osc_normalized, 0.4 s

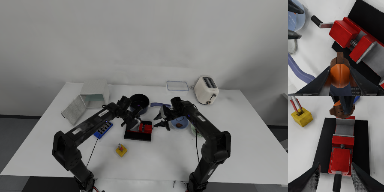R 322 -80 143, -8 77 -63, 100 7 -4, 41. L 329 32 147, 20 -57 -80, -38 71 -60, 23. Camera -80 8 824, 68 -1 -73, 3 -100 3

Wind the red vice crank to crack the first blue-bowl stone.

[-0.042, -0.212, -0.107, -0.136, -0.018, -0.163, 0.10, -0.003, 0.024, -0.046, 0.101, 0.125, 0.231, 0.72]
